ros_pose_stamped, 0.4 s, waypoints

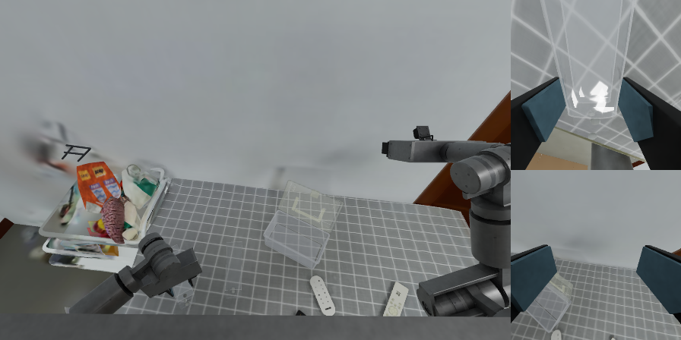R 543 -388 413, 76 2 -65, 2 -100 -1, 82. L 304 229 47, -3 -2 -100, 47 -88 0, 53. Base. Camera 73 -2 851, 66 0 -75, 1 -100 0
right_pose: {position: {x: 0.5426, y: -0.3875, z: 0.4134}, orientation: {x: -0.907, y: -0.006, z: -0.420, w: 0.008}}
right_gripper: {position: 0.0820}
left_pose: {position: {x: 0.3043, y: 0.2290, z: 0.0472}, orientation: {x: 0.970, y: 0.242, z: -0.016, w: 0.005}}
left_gripper: {position: 0.0530}
base: {forward: 0.0000, left: 0.0000, turn_left: 0.000}

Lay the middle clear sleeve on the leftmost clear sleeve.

right_pose: {position: {x: 0.5426, y: -0.3875, z: 0.4131}, orientation: {x: -0.907, y: -0.006, z: -0.420, w: 0.008}}
left_pose: {position: {x: 0.3047, y: 0.2294, z: 0.0388}, orientation: {x: 0.970, y: 0.243, z: -0.016, w: 0.005}}
left_gripper: {position: 0.0663}
base: {forward: -0.0001, left: 0.0000, turn_left: 0.000}
